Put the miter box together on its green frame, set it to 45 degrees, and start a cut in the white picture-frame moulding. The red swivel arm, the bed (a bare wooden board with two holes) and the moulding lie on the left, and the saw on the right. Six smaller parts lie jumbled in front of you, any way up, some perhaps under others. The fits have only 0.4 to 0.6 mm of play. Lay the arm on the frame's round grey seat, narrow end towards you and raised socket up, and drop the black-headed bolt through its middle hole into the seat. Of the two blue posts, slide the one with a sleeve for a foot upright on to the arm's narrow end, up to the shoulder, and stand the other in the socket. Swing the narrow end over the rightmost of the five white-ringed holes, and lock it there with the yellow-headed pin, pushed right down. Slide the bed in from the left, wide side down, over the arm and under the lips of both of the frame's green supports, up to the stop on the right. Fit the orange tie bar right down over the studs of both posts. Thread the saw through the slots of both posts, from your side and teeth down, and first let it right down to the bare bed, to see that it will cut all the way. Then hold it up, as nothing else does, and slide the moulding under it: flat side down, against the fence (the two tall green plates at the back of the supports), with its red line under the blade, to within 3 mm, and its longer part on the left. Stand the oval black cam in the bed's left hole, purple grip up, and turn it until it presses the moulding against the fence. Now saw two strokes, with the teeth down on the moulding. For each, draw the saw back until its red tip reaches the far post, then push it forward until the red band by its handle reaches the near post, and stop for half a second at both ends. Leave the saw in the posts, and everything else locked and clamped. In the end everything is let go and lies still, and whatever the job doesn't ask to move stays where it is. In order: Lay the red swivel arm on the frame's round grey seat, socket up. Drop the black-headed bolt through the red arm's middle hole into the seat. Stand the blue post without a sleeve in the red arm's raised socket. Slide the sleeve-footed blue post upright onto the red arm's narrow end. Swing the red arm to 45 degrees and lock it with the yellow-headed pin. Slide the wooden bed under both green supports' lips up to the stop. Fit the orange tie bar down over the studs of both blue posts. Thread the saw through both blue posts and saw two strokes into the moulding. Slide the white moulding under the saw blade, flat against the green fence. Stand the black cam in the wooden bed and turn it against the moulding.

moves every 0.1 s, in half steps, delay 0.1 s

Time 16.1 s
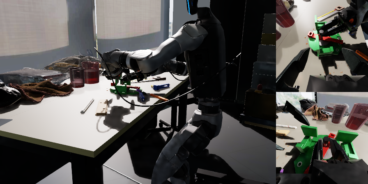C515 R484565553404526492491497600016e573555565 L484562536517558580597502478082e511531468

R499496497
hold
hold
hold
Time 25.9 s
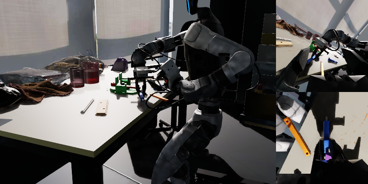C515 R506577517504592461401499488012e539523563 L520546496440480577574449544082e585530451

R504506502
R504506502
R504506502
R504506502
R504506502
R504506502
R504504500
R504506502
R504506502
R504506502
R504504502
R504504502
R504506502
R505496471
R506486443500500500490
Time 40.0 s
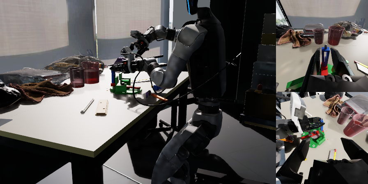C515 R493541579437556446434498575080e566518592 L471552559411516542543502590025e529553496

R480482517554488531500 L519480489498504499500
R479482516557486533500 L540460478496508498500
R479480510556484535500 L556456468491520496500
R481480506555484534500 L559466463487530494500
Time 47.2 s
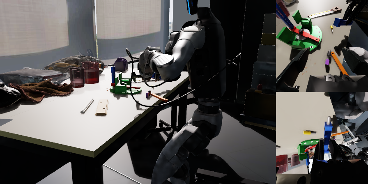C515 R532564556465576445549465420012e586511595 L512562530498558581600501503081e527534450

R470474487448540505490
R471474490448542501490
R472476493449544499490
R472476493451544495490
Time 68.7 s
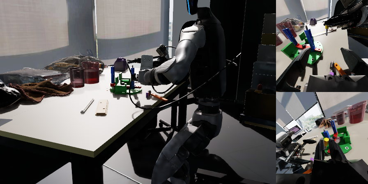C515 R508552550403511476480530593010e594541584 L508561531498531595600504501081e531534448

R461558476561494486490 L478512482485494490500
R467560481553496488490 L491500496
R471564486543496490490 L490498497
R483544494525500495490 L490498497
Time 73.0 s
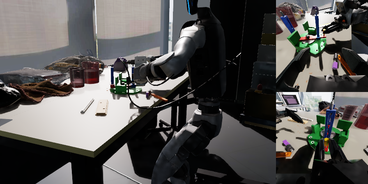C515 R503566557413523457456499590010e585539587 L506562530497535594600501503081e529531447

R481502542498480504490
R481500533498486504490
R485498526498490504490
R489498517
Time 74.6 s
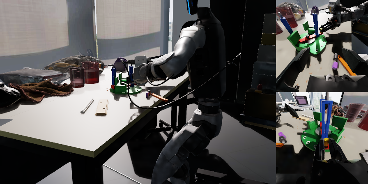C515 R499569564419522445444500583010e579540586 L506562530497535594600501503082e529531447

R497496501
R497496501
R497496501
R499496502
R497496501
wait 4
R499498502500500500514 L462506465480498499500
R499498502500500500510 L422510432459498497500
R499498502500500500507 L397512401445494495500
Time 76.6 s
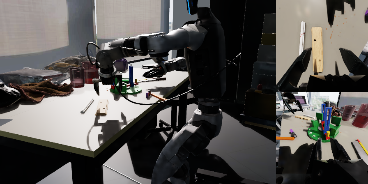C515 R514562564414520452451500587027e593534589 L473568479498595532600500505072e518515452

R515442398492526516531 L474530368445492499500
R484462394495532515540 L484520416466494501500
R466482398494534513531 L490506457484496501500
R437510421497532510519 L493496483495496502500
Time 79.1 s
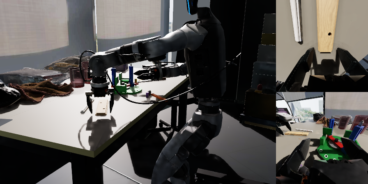C515 R501559542402507481481500598081e585551576 L471578466498599513600501506059e516519454

L502508501500500500460
L500506500500500500460
L502506501500500500461
L502506501498500499461
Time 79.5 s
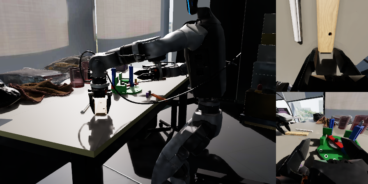C515 R501559542402507481481500598081e585551576 L471578466498599513600501506040e516518454

L502506501500500500461
L502506501
L502504501
L500504500
L501504498
L501504498
L502506501
L500504500
L502504501
L502506501
L502504501
L501504498
L500504500
L501504498
L502506501
L509482513
L519458525500498500490
L539452551501496498490
L548452573504494500490
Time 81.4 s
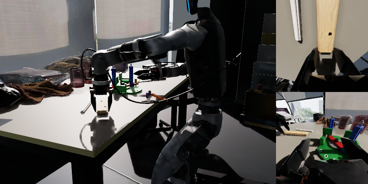C515 R501559542402507481481500598081e585551576 L473573469497599511600502508040e517516452

L560466590504492500490
L565470598504490500490
L560476595502492501490
L552478589502492501490
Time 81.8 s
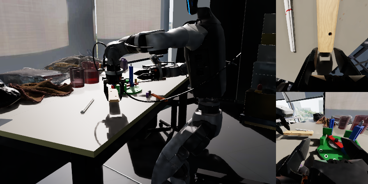C515 R501559542402507481481500598081e585551576 L485569487498599514599500513040e517514453

L531488554
L512492520
L501494503
L499492506
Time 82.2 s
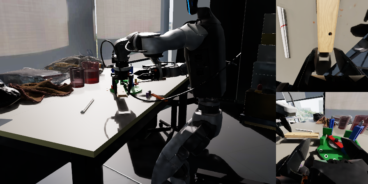C515 R501559542402507481481500598081e585551576 L488568491498599512599500516040e515516455

L498492508
L496492507
L497494505
L498496504
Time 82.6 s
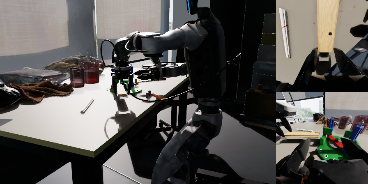C515 R501559542402507481481500598081e585551576 L488567492497599513599501516040e515515455

hold
hold
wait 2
L501500507
L500498513500502500490
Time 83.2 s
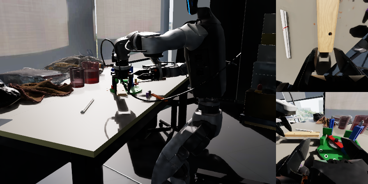C515 R501559542402507481481500598081e585551576 L488567492497599514599501515040e514516456

L500500518
L500504518
L501508507
L500508500
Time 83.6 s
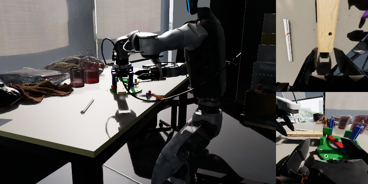C515 R501559542402507481481500598081e585551576 L488567496497599514599501514040e513516458

L500512500
L500514500499500497490
L503512499
L505508498
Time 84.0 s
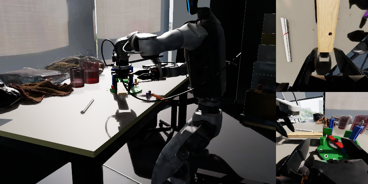C515 R501559542402507481481500598081e585551576 L488568496498599514599500514040e512517458

L513506497
L517502497
L510500498501504498490
L500500500499508497490
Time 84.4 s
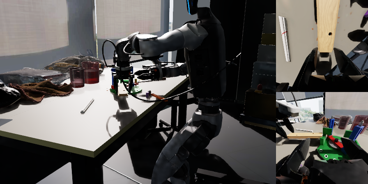C515 R501559542402507481481500598081e585551576 L489568495496599513599502514040e513517458

L487502500499518497490
L477504502500526496490e496478504
L470504501499530497490e494480508
L470504503500530496490
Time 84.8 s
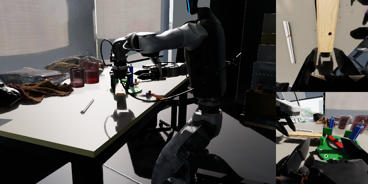C515 R501559542402507481481500598081e585551576 L484568495499599513600501502040e512515458

L473504509501528498490
L477502515500526500490
L486502520500518500490
L495500524503512499490
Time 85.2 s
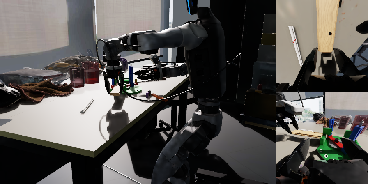C515 R501559542402507481481500598081e585551576 L480568495501599512600500492040e511514460

L499500524504508500490
L500498522505506503490
L500496522505506503490
L500496522506506501490
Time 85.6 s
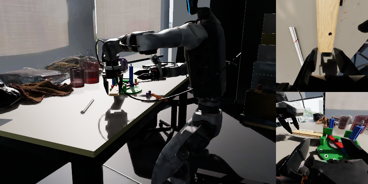C515 R501559542402507481481500598081e585551576 L480568495501599511600500492040e510514460

L501496521506506501490
L501496521506506501490
L501496521506506501490
L501496521506506501490
L501496521506506501490
L501496521506506501490
L500496522506506501490
L501496521506506501490
L501496521506506501490
L497496510504508502490
L496496500502508501490
L497496492502506501490
L501498485500502500490
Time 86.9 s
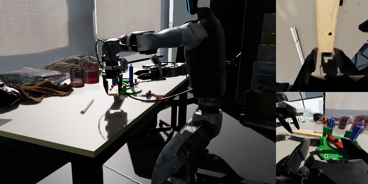C515 R501559542402507481481500598081e585551576 L479568495500599511599501489040e511514460

L519498485498486499490
L534496490500470500490
L546496494501460498490
L547496495501458498490
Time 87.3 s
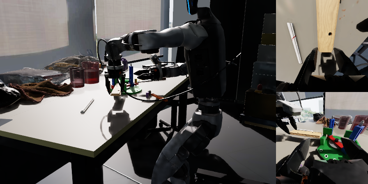C515 R501559542402507481481500598081e585551576 L485568493499599511600501504040e512513458

L530496495500472500490
L513496496500486500490
L502498496
L500500496
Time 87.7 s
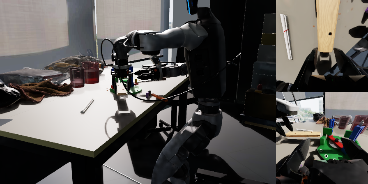C515 R501559542402507481481500598081e585551576 L488567493498599512599500512040e513514457

L501502494
L501502494
L500502496
hold
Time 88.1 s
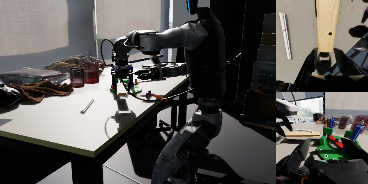C515 R501559542402507481481500598081e585551576 L488567493498599511599500513040e513514457

hold
L498500504
L499500506
L499500515
L498502521
L497506514
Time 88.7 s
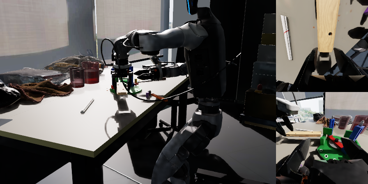C515 R501559542402507481481500598081e585551576 L488567496498599512599500513040e512514458

L498508504
L500510500496500498490
L500514500
L503510499
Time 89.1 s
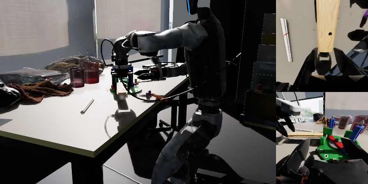C515 R501559542402507481481500598081e585551576 L488568496499599511599499513040e511515459

L504506500
L512504499
L519504498
L513502500501504498490
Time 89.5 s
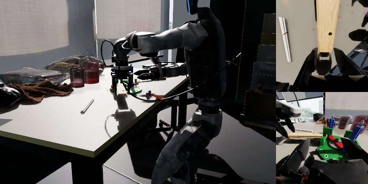C515 R501559542402507481481500598081e585551576 L488569496498599510599501514040e511515459

L500500500501508498490
L483500503501518498490e496478503
L473502504498526499490e494478508
L470504505499530497490
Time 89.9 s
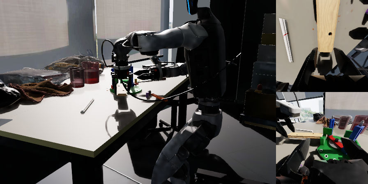C515 R501559542402507481481500598081e585551576 L486568496499599511600501506040e511514459

L469504504497530496490
L472502506499528497490
L475502510498524499490
L487500513498516499490
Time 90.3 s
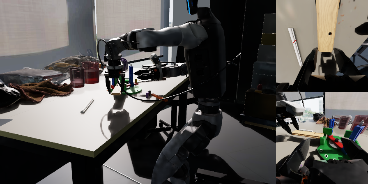C515 R501559542402507481481500598081e585551576 L480568497501599511599501490040e510512461

L494500517498508499490
L499500511
L501500507
hold
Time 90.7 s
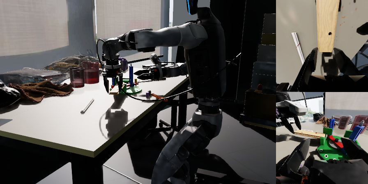C515 R501559542402507481481500598081e585551576 L480568498501599511599500488040e509512463

hold
hold
hold
hold
hold
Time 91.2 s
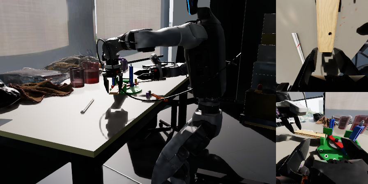C515 R501559542402507481481500598081e585551576 L480568499501599511599500487040e509512463

hold
L503500513500502500508
L502500523503502499500
L502500537
L504500545
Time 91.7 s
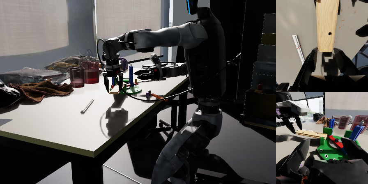C515 R501559542402507481481500598081e585551576 L480568504502599512599500486040e507513466

L504500547
L504500542
L503500544
L504500547
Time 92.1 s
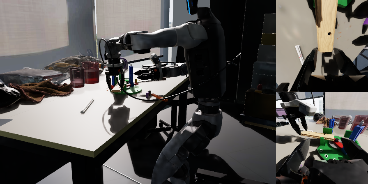C515 R501559542402507481481500598081e585551576 L481568512502599511599499487040e505514472

L500500531
L498498517
L499498506
L499498506
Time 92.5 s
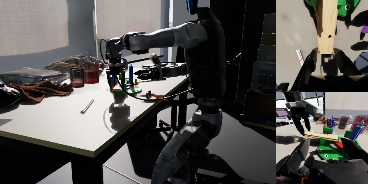C515 R501559542402507481481500598081e585551576 L482568514502599511599499487040e504515475

L499498506
L499498506
L499498506
L498498504
L498498504
